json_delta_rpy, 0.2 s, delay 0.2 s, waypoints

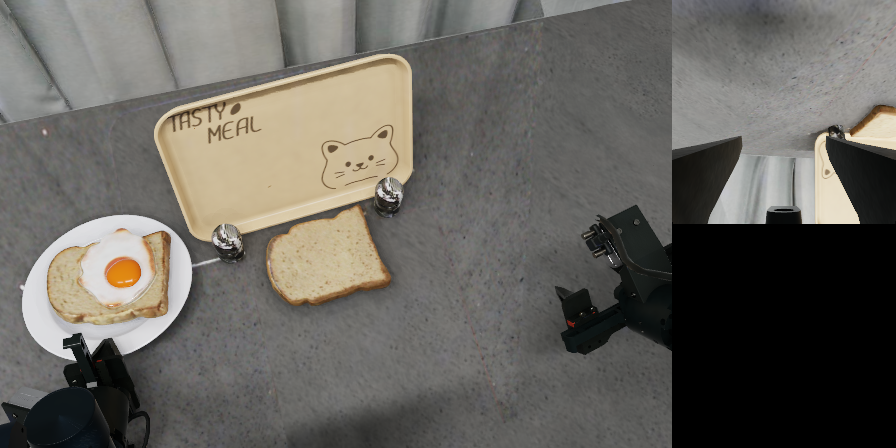R 349 -310 121, 63 12 -77, -17 99 1, 69. L 453 213 46, 85 -7 -53, -52 5 -85, 5. Camera 186 25 839, 39 -12 -91, -29 -96 0

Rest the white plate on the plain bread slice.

{"right": {"position": {"x": -0.4, "y": -0.3, "z": -0.6}, "rotation": {"roll": -0.1, "pitch": 0.3, "yaw": 0.2}, "grip": 0.83}, "left": {"position": {"x": -15.8, "y": -0.4, "z": 30.0}, "rotation": {"roll": -0.8, "pitch": -9.7, "yaw": 0.1}, "grip": 0.00}}
